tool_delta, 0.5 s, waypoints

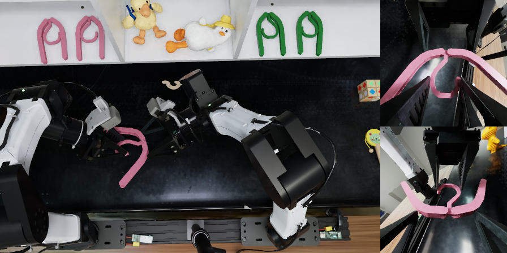R -94 780 153, -87 19 -45, -30 53 80, 86. L -161 769 143, 79 60 -15, 26 -55 -79, 46. Camera 891, 1 97 24, 100 -1 0

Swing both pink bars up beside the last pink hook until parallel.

R510502516496499504501 L504501499499502500454
